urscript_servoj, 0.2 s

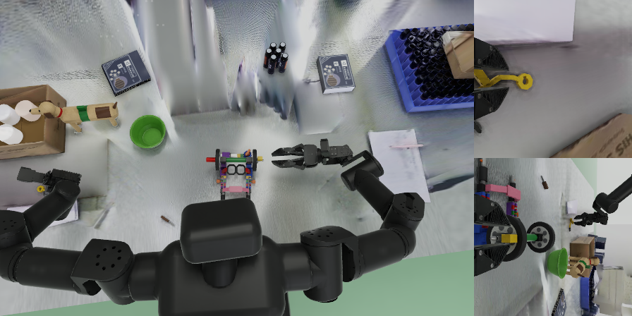R joints -26 -65 62 -79 -53 -35 62, 374 -192 146, 5 97 -25, 100 -5 1, 24. L joints -64 80 -110 -88 145 -31 53, 311 717 42, 4 67 -74, 99 -12 -5, 23. Camera 43 -41 1224, 30 -1 -96, -4 -100 -1
servoj([-0.4529, -1.1360, 1.0799, -1.3758, -0.9312, -0.6042, 1.0852]) # right
rq_move(198) # right
servoj([-1.1206, 1.3947, -1.9144, -1.5366, 2.5393, -0.5474, 0.9235]) # left
rq_move(200) # left

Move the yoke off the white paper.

rq_move(197) # right
servoj([-1.1031, 1.3569, -1.9193, -1.4517, 2.5743, -0.5142, 0.8915]) # left
rq_move(202) # left
